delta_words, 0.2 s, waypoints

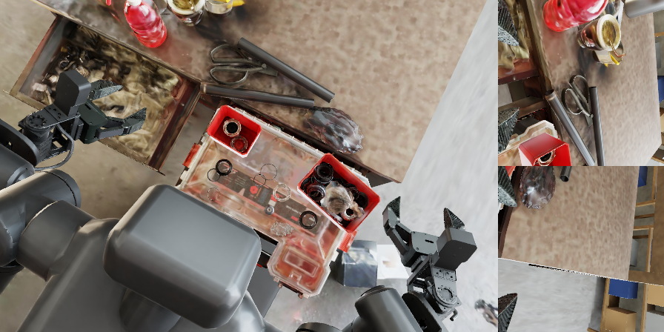R 368 878 55, 21 58 78, 97 -2 -25, 95. L -252 893 277, 50 69 53, 74 -2 -67, 73. Camera 1061, 0 99 14, 100 0 0

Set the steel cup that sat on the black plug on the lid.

L right 25 up 7 near 10 tipnear 5 ccw 1 tipleft 5 close 2
